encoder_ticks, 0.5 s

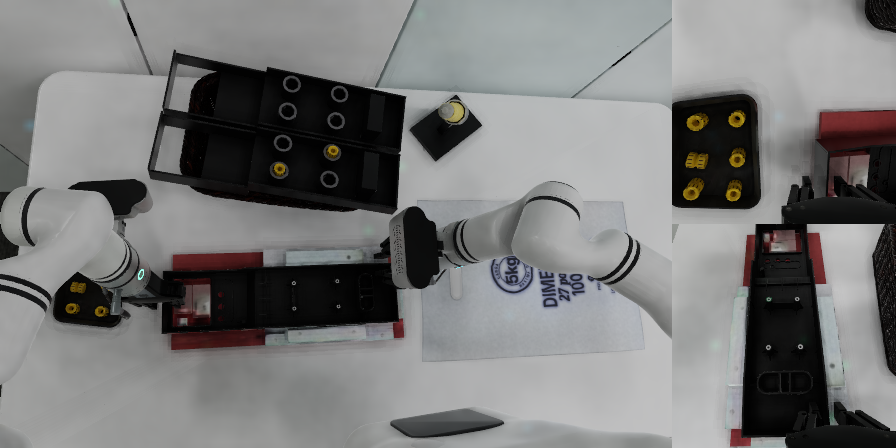R joints 43 115 -127 -83 -131 -76 148, 261 17 52, -1 36 -93, 100 1 -1, 16. L joints -18 -75 -61 -74 -76 78 172, 211 356 37, -17 -15 -97, 1 -99 15, 24. Camera 148 208 858, 22 -14 -97, -4 -99 14
2539,3353,607,1100,561,1189,3733,16,1842,1196,1355,1212,1181,2935,4003,24

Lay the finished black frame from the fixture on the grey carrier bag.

2540,3350,602,1103,563,1197,3733,0,1840,1192,1358,1214,1187,2932,4002,0
